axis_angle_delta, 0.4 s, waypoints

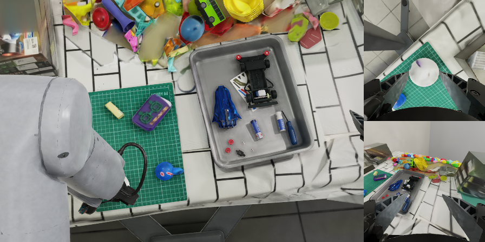R 356 -385 202, 74 34 -58, 40 -92 -2, 78. L 261 160 31, 0 0 -100, 60 80 0, 67. Camera 155 14 997, 24 -2 -97, -9 -100 0

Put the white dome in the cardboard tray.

left position: 3.5 3.1 4.8; rotation: -0.03 0.00 -1.00 7.8; gripper: 5.6
